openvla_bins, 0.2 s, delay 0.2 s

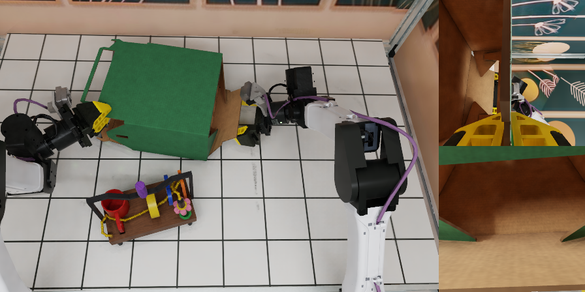R 42 -73 954, -91 6 40, 15 -87 48, 92. L -255 -81 845, 79 -53 31, 5 -44 -90, 3. Camera 859, 5 -44 -90

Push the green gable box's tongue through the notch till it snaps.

122 125 126 128 126 129 255 129 128 128 128 128 128 0
